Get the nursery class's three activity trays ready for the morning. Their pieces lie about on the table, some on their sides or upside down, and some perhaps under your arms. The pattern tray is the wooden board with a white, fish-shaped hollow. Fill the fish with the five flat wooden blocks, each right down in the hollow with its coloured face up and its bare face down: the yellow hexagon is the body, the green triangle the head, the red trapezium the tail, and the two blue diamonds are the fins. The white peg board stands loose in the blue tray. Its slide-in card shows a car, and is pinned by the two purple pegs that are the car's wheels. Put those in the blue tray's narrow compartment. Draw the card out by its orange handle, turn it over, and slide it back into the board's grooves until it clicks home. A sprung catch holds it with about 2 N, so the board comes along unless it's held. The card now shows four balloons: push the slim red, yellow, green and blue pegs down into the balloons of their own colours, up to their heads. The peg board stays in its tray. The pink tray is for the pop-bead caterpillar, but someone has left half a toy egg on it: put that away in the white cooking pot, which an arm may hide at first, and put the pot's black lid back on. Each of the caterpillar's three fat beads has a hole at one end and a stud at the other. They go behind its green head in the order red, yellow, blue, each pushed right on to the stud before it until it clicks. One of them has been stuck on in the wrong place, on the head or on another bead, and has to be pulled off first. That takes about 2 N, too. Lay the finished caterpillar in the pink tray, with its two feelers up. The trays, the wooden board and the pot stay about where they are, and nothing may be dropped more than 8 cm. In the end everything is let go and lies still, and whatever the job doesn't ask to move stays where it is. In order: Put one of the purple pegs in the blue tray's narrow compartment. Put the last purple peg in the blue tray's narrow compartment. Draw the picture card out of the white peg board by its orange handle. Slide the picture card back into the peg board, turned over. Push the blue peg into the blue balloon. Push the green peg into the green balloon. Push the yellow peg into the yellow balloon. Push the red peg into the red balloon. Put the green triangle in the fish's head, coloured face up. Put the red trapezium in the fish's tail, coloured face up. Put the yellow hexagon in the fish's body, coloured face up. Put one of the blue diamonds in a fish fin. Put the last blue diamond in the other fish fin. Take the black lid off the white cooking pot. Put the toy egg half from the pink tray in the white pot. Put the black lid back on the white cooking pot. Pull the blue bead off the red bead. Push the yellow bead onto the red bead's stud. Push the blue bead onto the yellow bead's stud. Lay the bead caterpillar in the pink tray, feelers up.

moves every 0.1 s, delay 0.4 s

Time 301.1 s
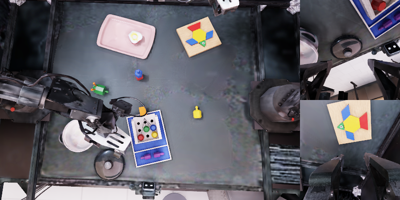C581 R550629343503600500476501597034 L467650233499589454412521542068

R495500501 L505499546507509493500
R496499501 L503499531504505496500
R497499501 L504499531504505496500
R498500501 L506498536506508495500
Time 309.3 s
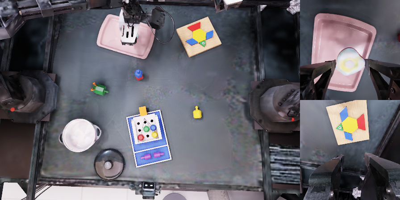C581 R550627344500600500477500597034 L480657333501600501507498600053

L483495467499509500490
L481494461500511500490
L487495470500508500490
L486496470500509500490
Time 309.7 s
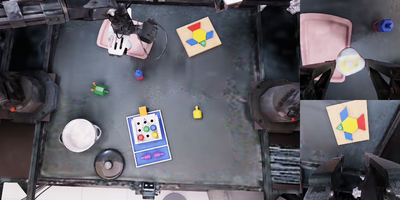C581 R550627344500600500477500597034 L475651321502600502517498599053

L483497466500510500490
L481496462500512500490
L486498471500509500490
L486498472500510500490
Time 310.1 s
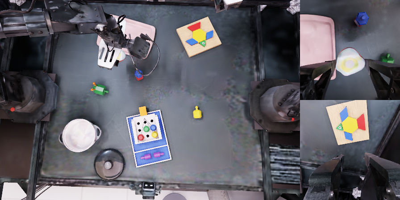C581 R550627344500600500477500597034 L471649311503600502526498596053

L483498468500512500490
L480497461500514499490
L485499472500510499490
L485500472500511499490
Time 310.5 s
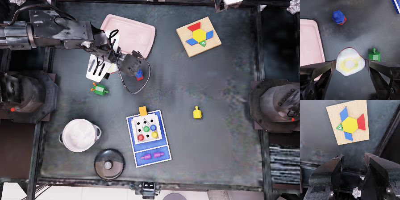C581 R550627344500600500477500597034 L466647300504600502537497593053

L482499469500513499490
L481499464500515499490
L481499462500517498490
L480499463500517498490
